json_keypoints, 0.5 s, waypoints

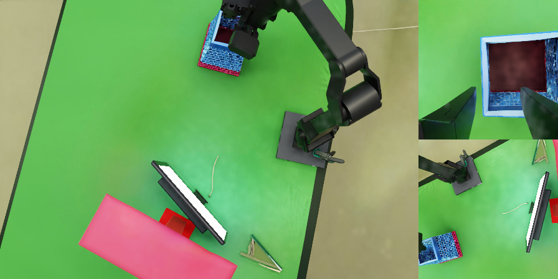R 255 -195 198, 35 14 -93, -8 -98 -18, 36. Camera 253 146 1005, 2 -9 -100, -98 -21 0
{"arm": {"points": [212.9, -211.7, 309.6, 257.3, -167.5, 203.5, 252.5, -222.7, 193.4]}}

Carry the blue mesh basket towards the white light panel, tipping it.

{"arm": {"points": [243.4, -192.6, 250.6, 287.0, -147.4, 144.6, 283.7, -202.4, 134.6]}}
